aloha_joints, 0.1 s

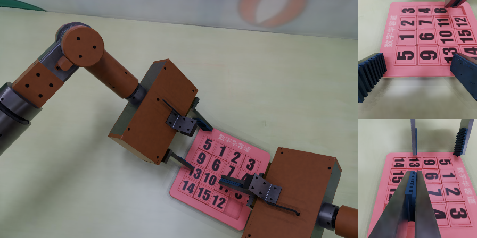R joints 84 -105 -84 -107 33 83 -72, 318 -56 50, 37 67 -64, 88 -47 1, 0. L joints -116 -93 133 -80 -58 86 70, 396 -1 26, -32 -63 -71, -89 45 0, 79. Camera 242 41 556, 37 -2 -93, -1 -100 1
[-2.017, -1.619, 2.324, -1.404, -1.010, 1.504, 1.224, 0.90, 1.474, -1.830, -1.459, -1.876, 0.580, 1.445, -1.249, 0.00]

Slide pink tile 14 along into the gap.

[-2.017, -1.619, 2.324, -1.404, -1.010, 1.504, 1.224, 0.90, 1.471, -1.848, -1.479, -1.853, 0.558, 1.416, -1.252, 0.00]
